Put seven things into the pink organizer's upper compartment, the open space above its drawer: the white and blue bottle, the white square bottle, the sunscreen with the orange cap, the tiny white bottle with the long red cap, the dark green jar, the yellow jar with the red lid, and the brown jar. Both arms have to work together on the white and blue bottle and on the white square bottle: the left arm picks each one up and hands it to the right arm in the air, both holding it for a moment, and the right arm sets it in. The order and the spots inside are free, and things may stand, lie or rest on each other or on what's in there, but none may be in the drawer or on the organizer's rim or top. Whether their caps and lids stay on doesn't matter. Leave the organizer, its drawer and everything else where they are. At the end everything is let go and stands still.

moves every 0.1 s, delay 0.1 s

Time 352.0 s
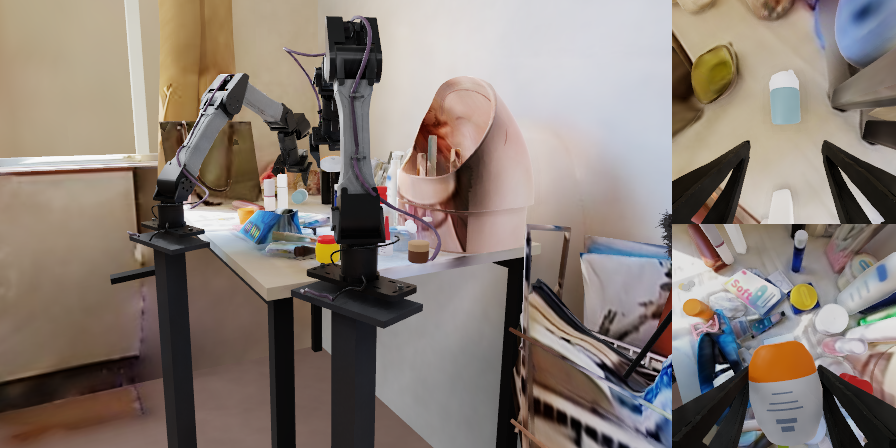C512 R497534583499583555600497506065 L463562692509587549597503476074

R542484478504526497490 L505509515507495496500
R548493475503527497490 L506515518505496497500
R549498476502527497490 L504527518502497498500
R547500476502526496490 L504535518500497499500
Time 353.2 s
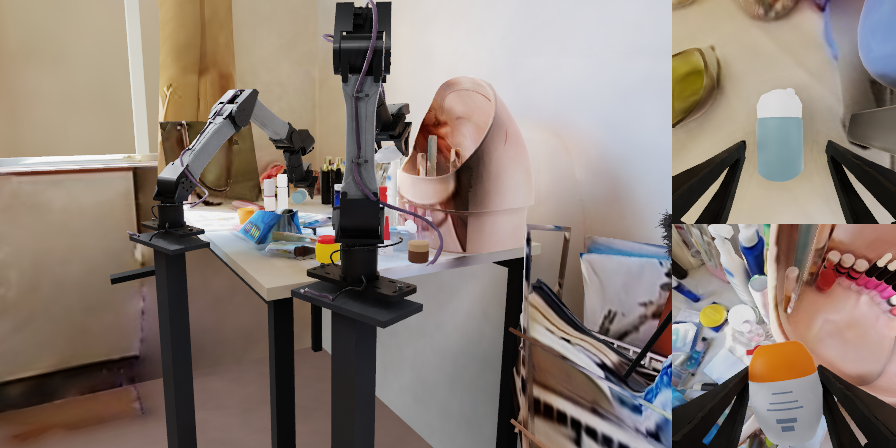C512 R535526564541577549580495440065 L467574702509584554598503479080

R549502493505532495490 L499508506
R550504496505532495490 L498510504
R550503498505532494490 L497512503
R548502497504531494490 L497512503
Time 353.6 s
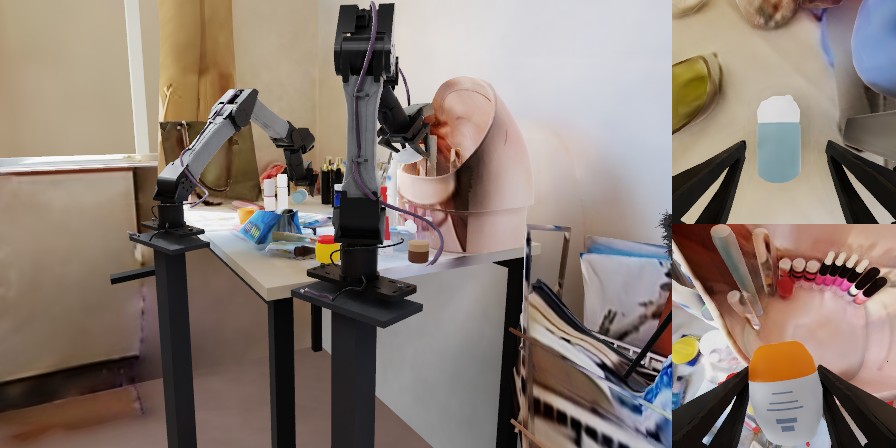C512 R549527561555574539560497420065 L467573703510583555598502479080

R546500496504530494490 L497513503
R545505497503526494490 L497512503
R546510498502523495490 L497512503
R546517501500516495490 L497512503
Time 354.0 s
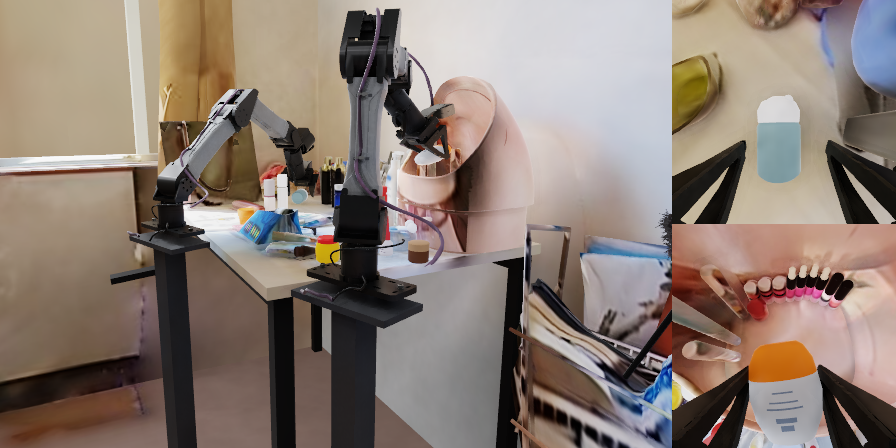C512 R561527561564571527539500408065 L467573703510583555598502479080

R545521506500511496490 L497512503
R544522510500507495490 L497513503
R543521515501504495490 L498512502
R540520517501501495490 L499511501
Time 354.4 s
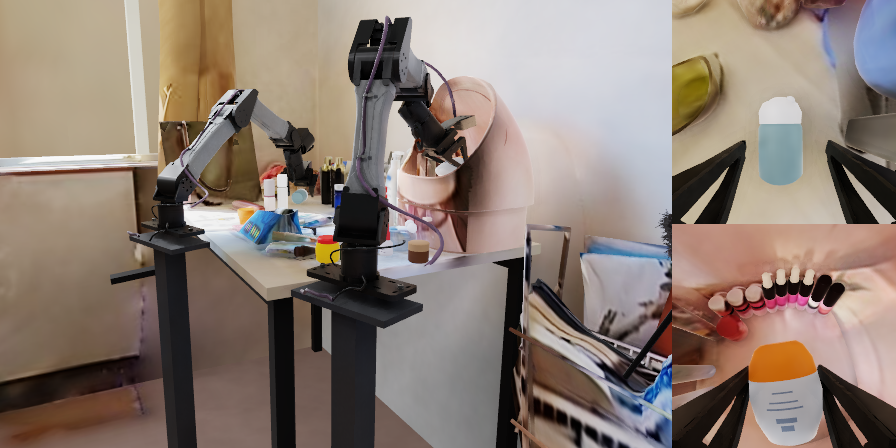C512 R575535561568571518528499404065 L466574703509583555598502480080

R536518517501500496490 L500509501
R529515516501500496490 L500508500
R522515514502500497490 L501508500
R516515512501500497490 L501508500
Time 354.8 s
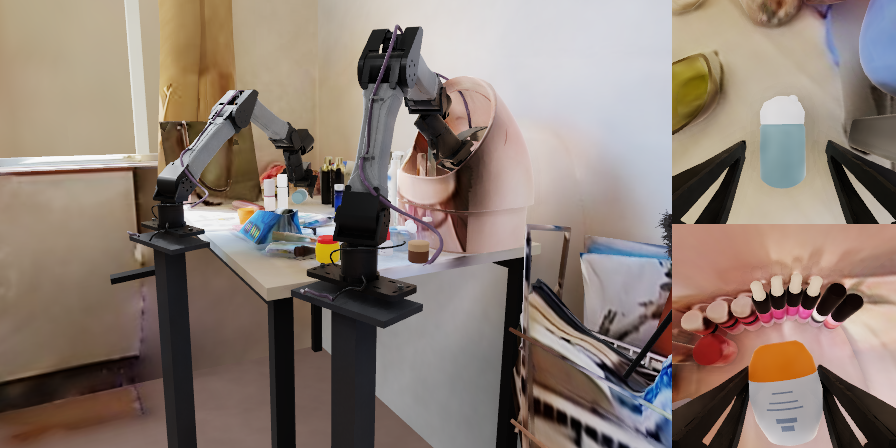C512 R584541564568571519528499404065 L466574703509583555598502480080

R512516509 L501508500
R511517507 L501508500
R509518505 L501508500
R508519503 L501508501
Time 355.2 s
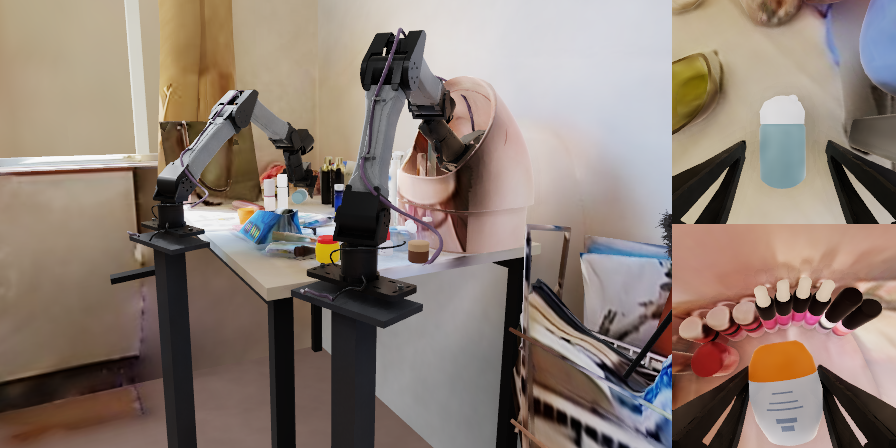C512 R586542566569570521529501404065 L466574703509583554598502480080

R507521502 L501505501
R506523501 L500502502
R505524499497502499490 L501498502
R505522499497502499490 L501497503
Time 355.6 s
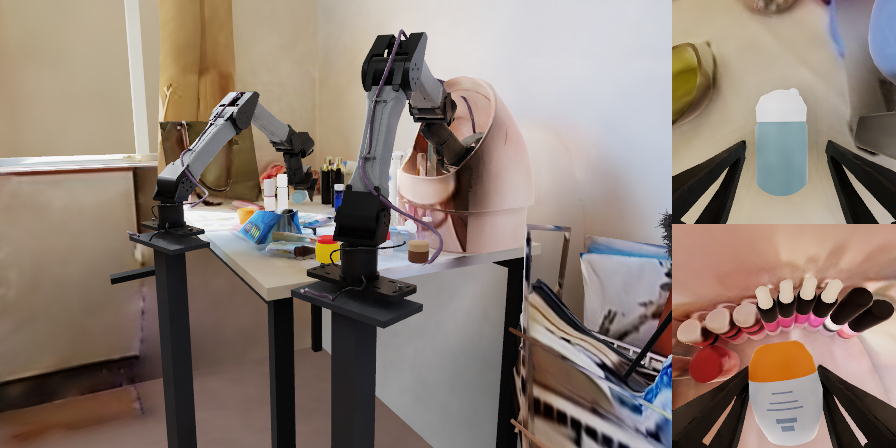C512 R587544567569569522529501404065 L466576703509584553598502479080

R505519499498502499490 L501497502
R505516499498502499490 L501497502
R504516498497502499490 L501498502
R504516498497502499490 L501498502
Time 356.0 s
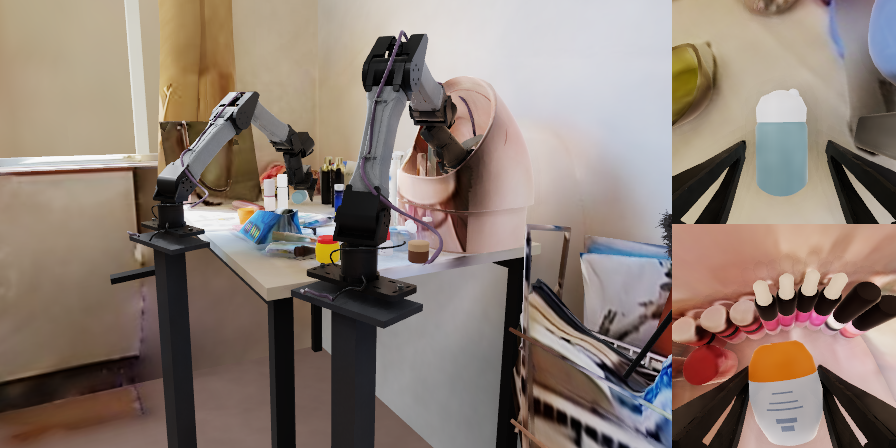C512 R587545567569569522529502404065 L466576703509584553598502479080

R504515498497502499490 L500498502
R504515498497502499490 L500497502
R503515498497502499490 L501498502
R503515498497502499490 L501498502
R504515498497502499490 L500498502
R504516498497502499490 L501497502
R504515498497502499490 L501498502
R503515498497502499490 L501498502
R503521498497502499490 L501497502501500498460
R504527498497502499490 L501497502501500498460
R504527498497502499490 L500497502501500499468
